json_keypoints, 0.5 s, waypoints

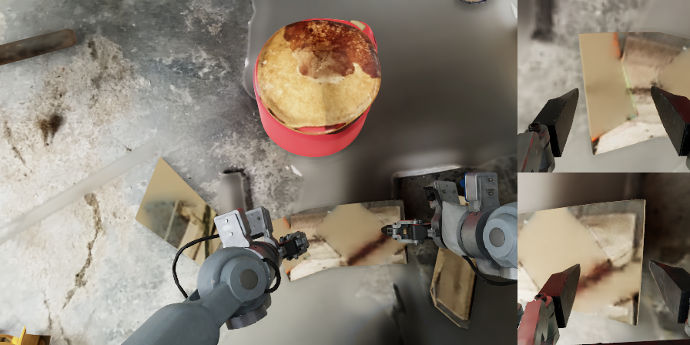R 343 -182 31, 14 39 -91, 21 -91 -36, 61. L 295 15 32, 34 -25 -91, 36 -86 37, 60. Camera 111 44 1199, 25 3 -97, 11 -99 0
{"right": {"points": [325.8, -229.4, 140.1, 334.4, -145.7, 45.6, 351.2, -219.3, 16.5]}, "left": {"points": [254.3, 45.0, 141.0, 309.9, -19.1, 47.0, 280.9, 49.8, 17.3]}}

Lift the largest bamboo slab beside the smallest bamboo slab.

{"right": {"points": [326.5, -227.8, 128.7, 334.8, -144.1, 34.1, 351.9, -217.3, 5.1]}, "left": {"points": [254.1, 43.4, 129.1, 309.4, -20.7, 35.0, 280.8, 48.1, 5.5]}}
